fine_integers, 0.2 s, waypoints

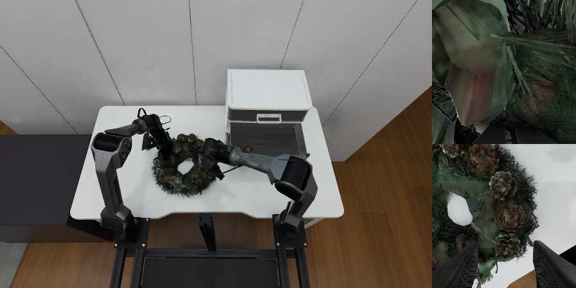R 199 4 174, 17 11 -98, -67 -72 -19, 47. L 318 153 51, -22 -33 -92, 96 10 -27, 1. Camera -184 -22 1040, 49 -2 -87, -2 -100 1
19878,375,17391,-27667,10890,-1720,4695,31775,15260,5052,19816,22888,-6283,134

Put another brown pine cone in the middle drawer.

18651,1865,16121,-27921,11698,-963,4772,30274,16374,2737,20326,23276,-6404,296
